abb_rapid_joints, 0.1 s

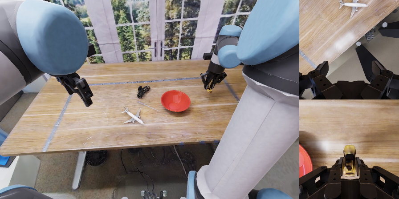R joints -201 -75 107 -123 -90 -21, 555 -321 119, 1 0 -100, 0 -100 0, 23. L joints -204 -117 115 -89 -91 17, 330 243 309, 0 -2 -100, -66 -75 1, 85. Camera 0 46 623, 69 -5 -72, -8 -100 -1
T_ROB_R: MoveAbsJ [-201.4,-74.9,107.2,-122.6,-89.9,-21.2], vmax, fine, tool0;
T_ROB_R: g_MoveTo 22.9;
T_ROB_L: MoveAbsJ [-204.2,-116.7,115.3,-89.1,-90.9,17.0], vmax, fine, tool0;
T_ROB_L: g_MoveTo 85.0;

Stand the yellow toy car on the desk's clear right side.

T_ROB_R: MoveAbsJ [-201.3,-73.1,108.5,-125.5,-90.0,-21.1], vmax, fine, tool0;
T_ROB_R: g_MoveTo 0.0;
